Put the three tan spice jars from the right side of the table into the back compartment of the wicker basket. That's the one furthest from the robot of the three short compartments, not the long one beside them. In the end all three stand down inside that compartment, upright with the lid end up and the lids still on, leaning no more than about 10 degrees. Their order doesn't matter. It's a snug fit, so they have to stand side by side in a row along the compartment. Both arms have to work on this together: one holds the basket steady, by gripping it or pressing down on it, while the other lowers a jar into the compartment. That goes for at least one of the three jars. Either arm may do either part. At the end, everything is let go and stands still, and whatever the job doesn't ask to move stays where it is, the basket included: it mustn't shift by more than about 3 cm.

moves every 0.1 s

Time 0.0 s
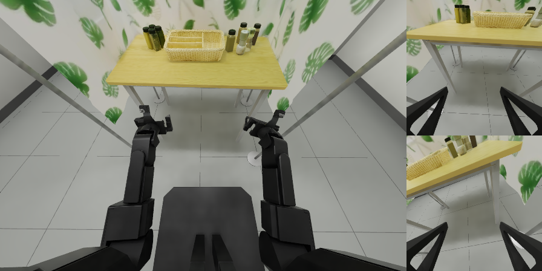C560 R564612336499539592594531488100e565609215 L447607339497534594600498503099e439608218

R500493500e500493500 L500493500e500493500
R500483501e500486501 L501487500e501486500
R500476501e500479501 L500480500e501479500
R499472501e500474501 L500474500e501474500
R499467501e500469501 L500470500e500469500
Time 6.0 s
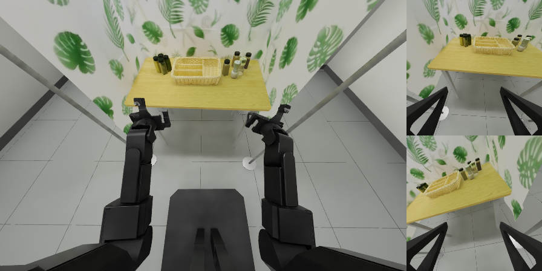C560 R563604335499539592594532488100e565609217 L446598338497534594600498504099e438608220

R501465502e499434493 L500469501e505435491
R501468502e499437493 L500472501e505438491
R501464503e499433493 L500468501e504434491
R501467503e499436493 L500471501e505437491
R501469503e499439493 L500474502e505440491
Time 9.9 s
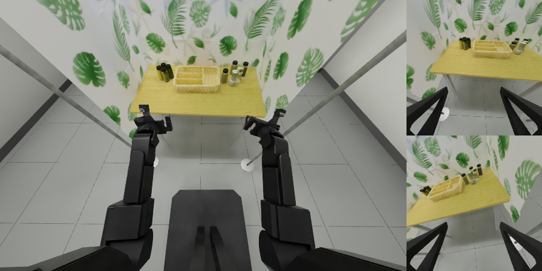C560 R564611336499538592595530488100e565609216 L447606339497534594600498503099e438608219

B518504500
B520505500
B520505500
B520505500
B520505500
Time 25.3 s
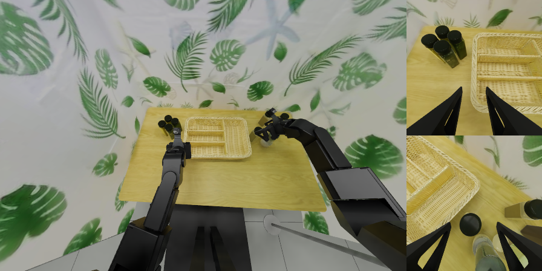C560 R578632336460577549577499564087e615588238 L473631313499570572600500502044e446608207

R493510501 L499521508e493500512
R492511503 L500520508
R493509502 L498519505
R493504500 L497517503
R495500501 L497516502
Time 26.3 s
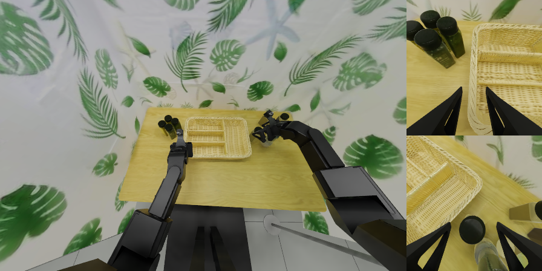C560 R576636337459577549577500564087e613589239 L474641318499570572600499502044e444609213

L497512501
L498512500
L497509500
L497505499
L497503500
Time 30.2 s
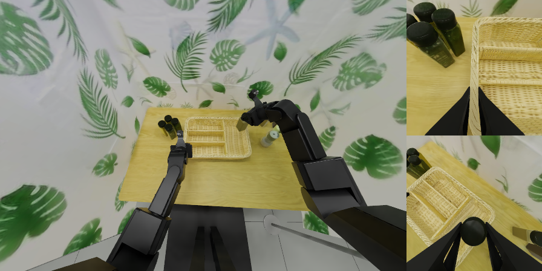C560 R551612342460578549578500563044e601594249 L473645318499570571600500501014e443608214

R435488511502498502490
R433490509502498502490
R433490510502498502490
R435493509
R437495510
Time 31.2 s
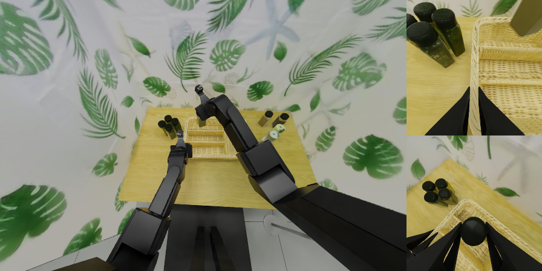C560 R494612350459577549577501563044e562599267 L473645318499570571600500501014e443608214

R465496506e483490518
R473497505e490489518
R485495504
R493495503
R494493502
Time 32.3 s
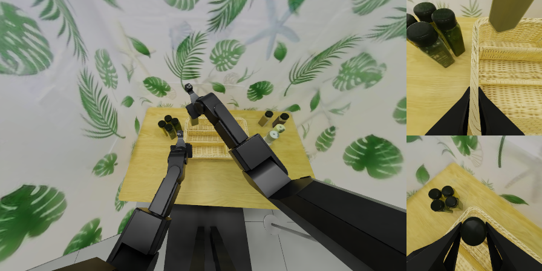C560 R485612351459577549577500564044e557596273 L473645318499570571600500501014e443608214

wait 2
R501507502
R501514503
R502525502
R503530500e508498501
R504534498e510498501
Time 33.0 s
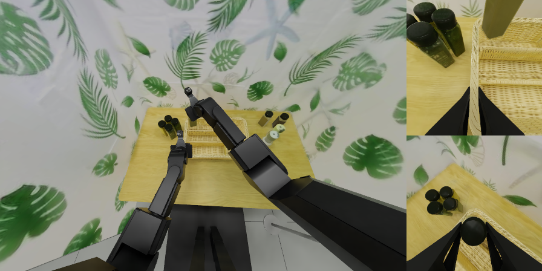C560 R482618352457575550577502564044e557596273 L473645318499570571600500501014e443608214

R508532498499499497490
R514526502499501497490
R513522501499501497490
R510519499
R510518499
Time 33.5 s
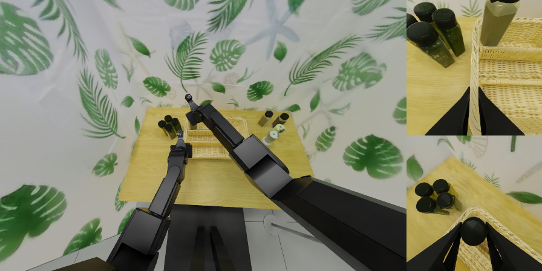C560 R483626353457576549577501564044e558596273 L473645318499570571600500502014e443608214

R510516498
R510516498e510498502
R509516498e510497502
R512516499
R511512502
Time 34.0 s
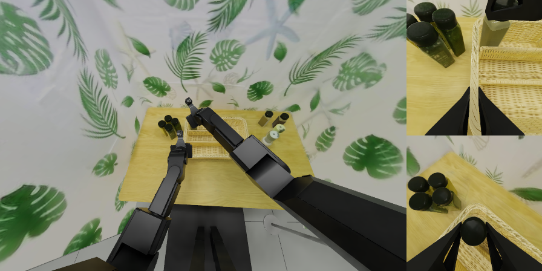C560 R483631352457576549576501565044e559595274 L473645318499570571600500502014e443608214

R510509502
R511507501
R510504501
R510504502
R510504502
R510504502
R509503501
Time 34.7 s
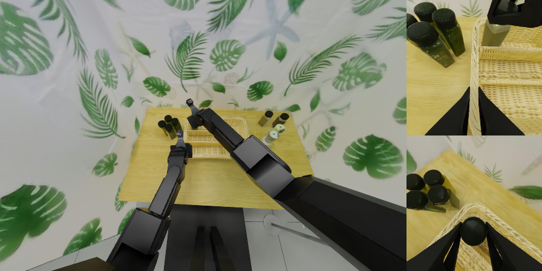C560 R484633352458576549577501564044e560595274 L473645318499570571600500502014e443608214

R505502501
R503502499
R503501499
R503501499
R502501500
R502502499
R502501499
R502501499
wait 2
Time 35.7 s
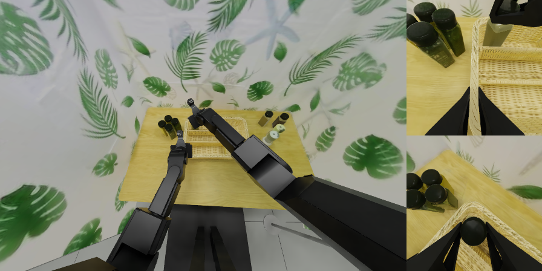C560 R485633353459576550577500564044e561595274 L473645318499570571600500501014e443608214

R500501499499500500521
R500500499499500500521
R500500500500500500516
R497499499
R497499499
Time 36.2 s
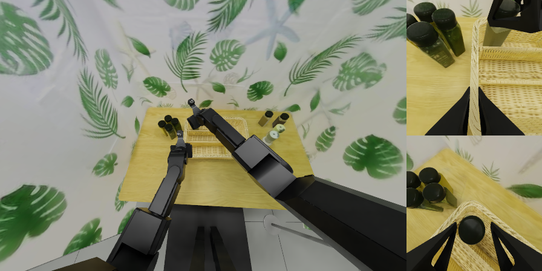C560 R486633353459577549577500564064e561595274 L473645318499570571600500501014e443608214

R497498500
R497498500
R497498499
R497499499
R498499500
hold
hold
R498499499
R499499500
R499498500
R499498500
R498499499
R498499500
R498498500
R498498499
R498499499
R498498500
R499498500
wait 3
R501489499
R502480498
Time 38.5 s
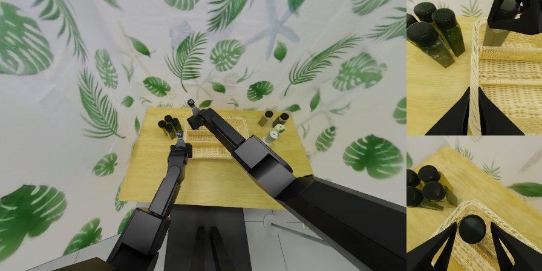C560 R486633352460578548577500564064e561595274 L473645318499570571600500501014e443608214

R505463499
R510454500
R532461505502506503500
R555474509502512501500
R571488511502515499506
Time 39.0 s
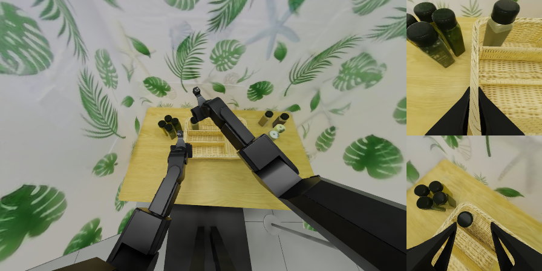C560 R496617353463577552582501557065e567595272 L473645318499570571600500501014e443608214

R570498505501514500506
R568503502500513500506
R569501505500513499500
R569498506500514499505
R568498505500514500500
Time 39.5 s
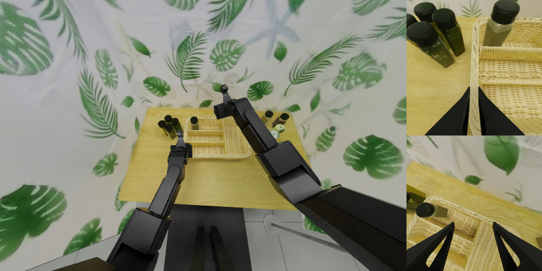C560 R523617357475577559592500539073e580596266 L473645318499570571600500501014e443608214

R567499504500513500505
R569500504500513499500
R570499504501514499505
R569498504501514500500
R568499503500514500505
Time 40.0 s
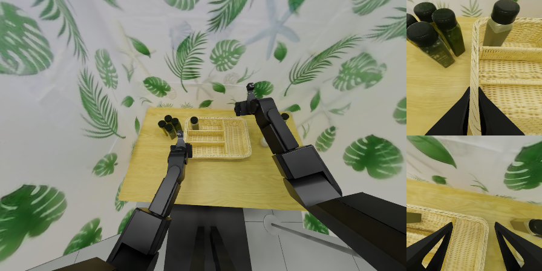C560 R553617360488577563598501518080e591595260 L473645318499570571600500501014e443608214

R570499504500514499500
R571501504499514499500
R574505503498515498500
R573505504498515498506
R572502504499514499506
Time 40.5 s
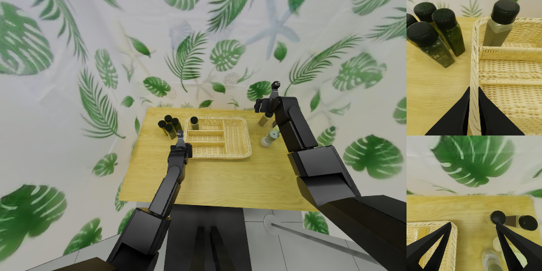C560 R584618362504577564600501493087e600592257 L473645318499570571600500501014e443608214

R561511506499512499505
R552518508500510499500
R531522507499506500500
R519522505498503500500
R510511504
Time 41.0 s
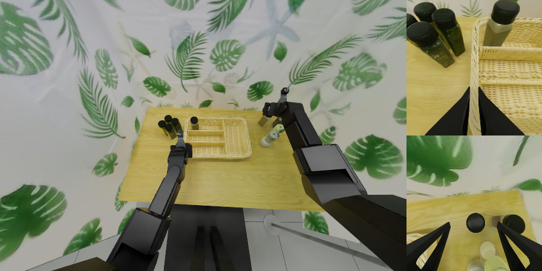C560 R600628364511577563599500483089e602590257 L473645318499570571600500501014e443608214

R507500503
R503494503
R503493503
R503493504
R503493504
R503494503
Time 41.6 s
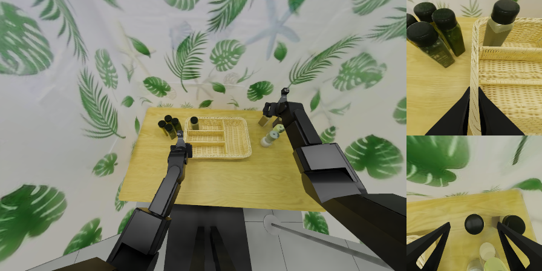C560 R600628365511577562598500482089e602590257 L473645318499570571600500501014e443608214

R503497501
R502499499
R502499499
R502499500
R502499499
R502499499
R502499499
R502499500
R502499500
R502499499
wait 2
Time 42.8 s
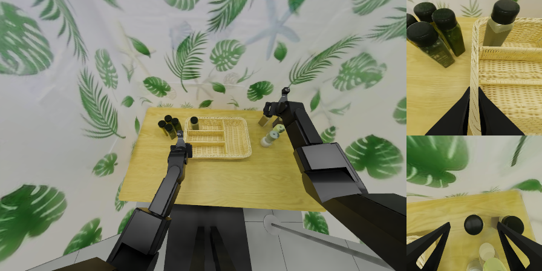C560 R601628365511577563598500482089e603590258 L473645318499570571600500501014e443608214

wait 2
R500506500500500500495
R500512501501500500495
R500517500
R498517499
R496515500
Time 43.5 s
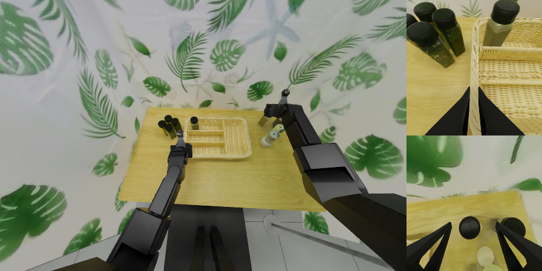C560 R603631366512576564598499482084e603590258 L473645318499570571600500501014e443608214

R494510500
R493509501
R491509503
R491511503
R490510504
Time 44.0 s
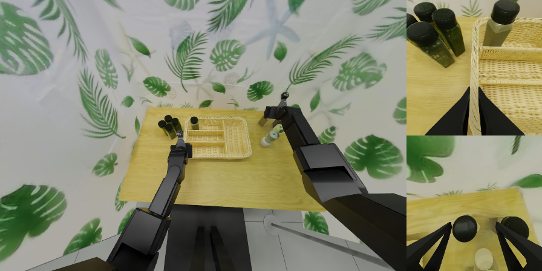C560 R605635365513576563598498481084e603590258 L473645318499570571600500501014e443608214

R488506504
R487503504
R487501504
R487501504
R487501504
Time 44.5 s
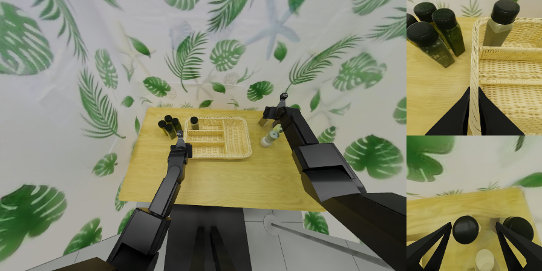C560 R604636366513577563598499481084e602590258 L473645318499570571600500501014e443608214

R490501503
R496500501
hold
hold
R500499500500500500460
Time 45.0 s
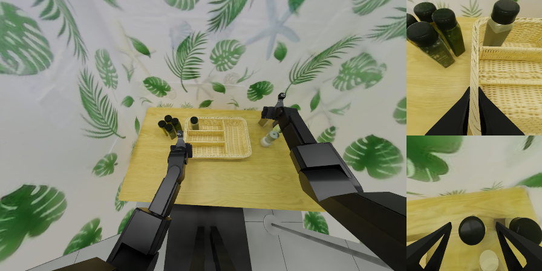C560 R601637366512577563598500482084e601590259 L473645318499570571600500501014e443608214

R500499500500500500460
R500499500500500500464
R500499500499500500485
R500500499499500500490
R500499499499500499490
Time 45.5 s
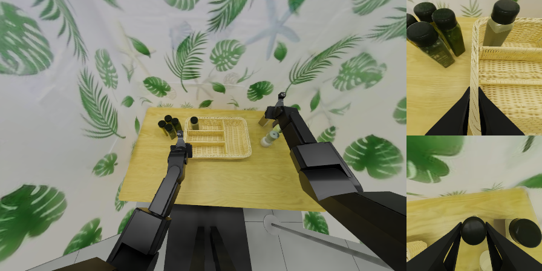C560 R601636367511577563598500482044e601590259 L473645318499570571600500501014e443608214

R500500499500500499490
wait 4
R500490501501500500490
R501481503502500500490
R500464505503500500490
R501449507505500499490
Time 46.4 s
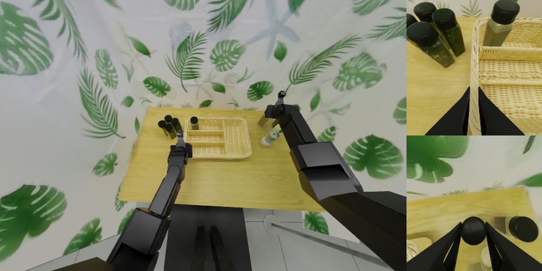C560 R599632366511578561598501482044e601590259 L473645318499570571600500501014e443608214

R494436507507499499490
R490430504506500498490
R474437501506493498490
R457448500506485499490
R447468496504483499490
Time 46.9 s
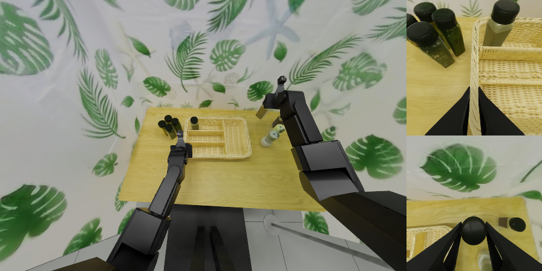C560 R585612365504577564600500493044e601590260 L473645318499570571600500501014e443608214

R445481494503485499490
R440491491502486500490
R433494490502485501490
R433494489501485501490
R437497488501486500490
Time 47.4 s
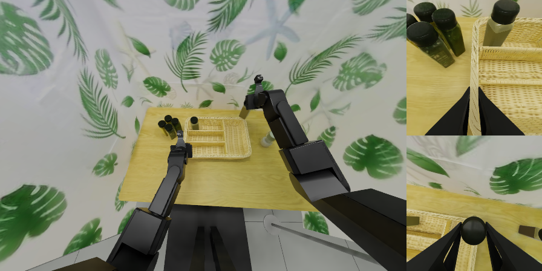C560 R559610362490576564599500515044e595592262 L473645318499570571600500501014e443608214

R438497488501486500490e476509503
R436497487501486501490
R436496487501486502490
R437498486500486501490
R440496489501486500490
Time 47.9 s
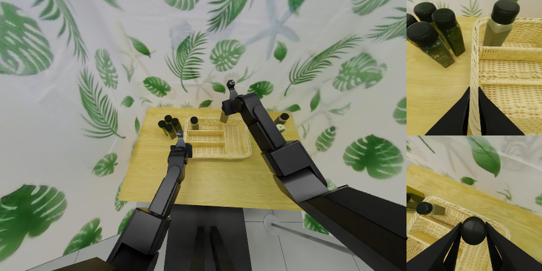C560 R527612356474577558592500540044e583595266 L473645318499570571600500501014e443608214

R440497489501486501490
R449496493500489501490
R457494498501491500490
R469493500501493500490
R476494500501495500490
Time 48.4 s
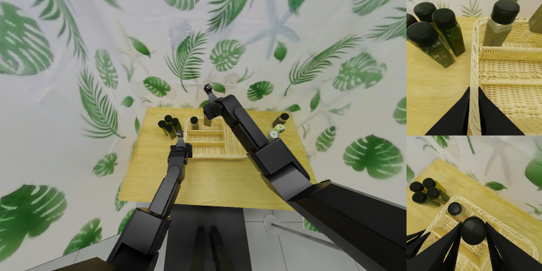C560 R505613351465578552583501555044e573596269 L473645318499570571600500501014e443608214

R488495502
R495494503
R499493504
R500492505
R500492505
R500492505
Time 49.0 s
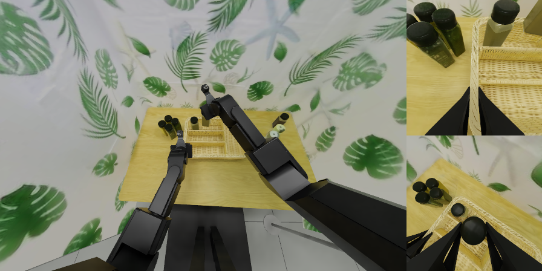C560 R503612351464578552582501557044e572596270 L473645318499570571600500501014e443608214

R499494503
R499497501
R499498500
R499498500
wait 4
R500506501
R500514502
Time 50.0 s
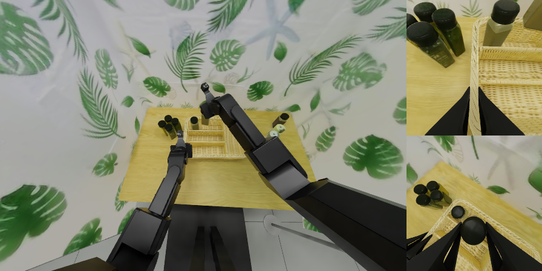C560 R502612352463576554582500557044e572596271 L473645318499570571600500501014e443608214

R501525501
R502533499
R502536495497500499490
R501534493497499499490
R501530491497499499490
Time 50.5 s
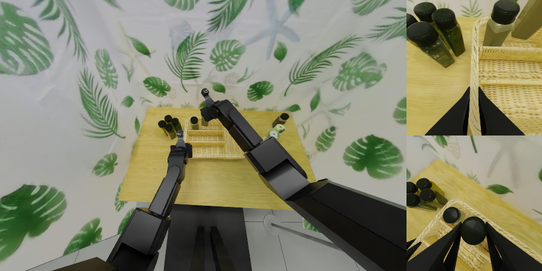C560 R502621355462575555582499557044e571596270 L473645318499570571600500501014e443608214

R502527491496500499490
R502523493497500499490
R501521493
R501518491
R500517491
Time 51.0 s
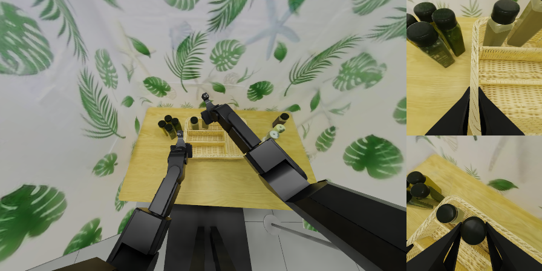C560 R503626355463575554582500557044e571596269 L473645318499570571600500501014e443608214

R500517492
R500518492
R500518491
R499516491
R499513491
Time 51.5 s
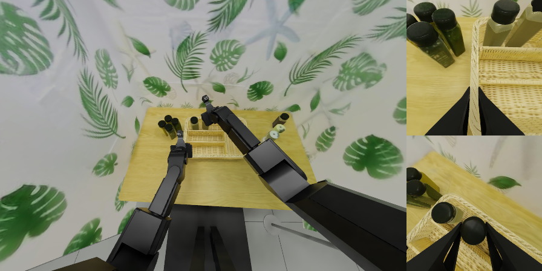C560 R503630355463575554582499557044e571597269 L473645318499570571600500501014e443608214

R499510491
R499509491
R499509491
R499507493
R500503497
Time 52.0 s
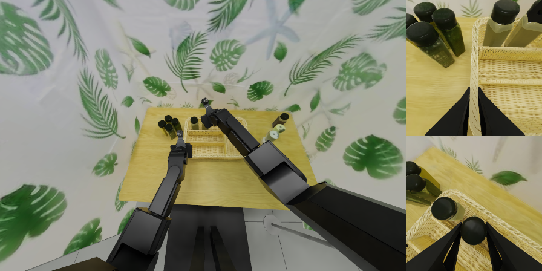C560 R502632353463577553582500557044e571597268 L473645318499570571600500501014e443608214

hold
hold
R500499500500500500522
R501499500500500500522
R501499500500500500516
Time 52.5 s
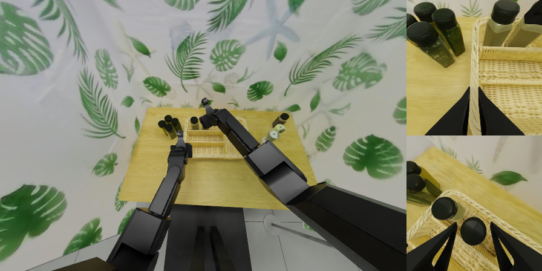C560 R502632353463577553582500557064e571597268 L473645318499570571600500501014e443608214

hold
hold
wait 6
R501491499
R502482498
R504466499
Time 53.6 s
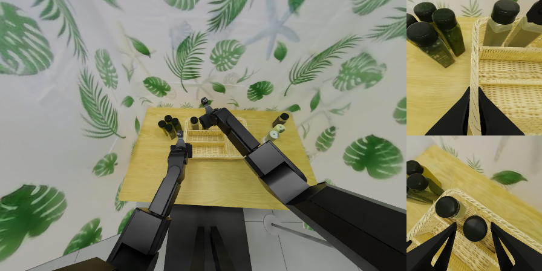C560 R502629351464578551582500558065e572597268 L473645318499570571600500501014e443608214

R508457500
R528461503503505501500
R549471506503510500500
R563484507502512499505
R564496502500511500505
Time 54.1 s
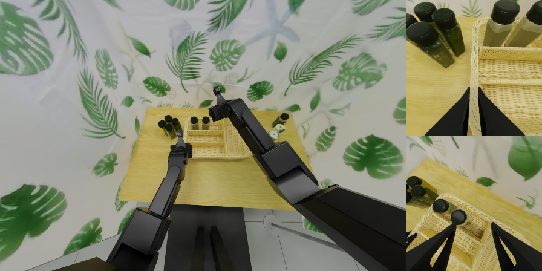C560 R518616353468576556588501548068e580597265 L473645318499570571600500501014e443608214

R563501500499511500506
R565500503500511499500
R565497504501511499500
R565498503501512499500
R564498502500512499505
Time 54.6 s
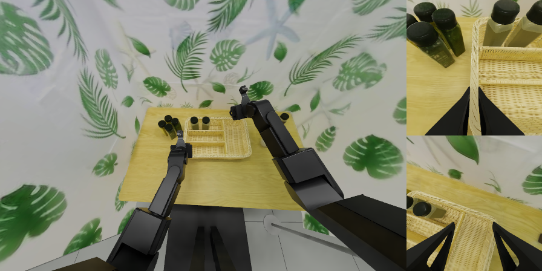C560 R547617354480577561595501531073e593595257 L473645318499570571600500501014e443608214

R563499502500511499505
R564497503501511499506e521494485
R566499502500512499500e520494486
R566502502499512499500
R567505502498512499500
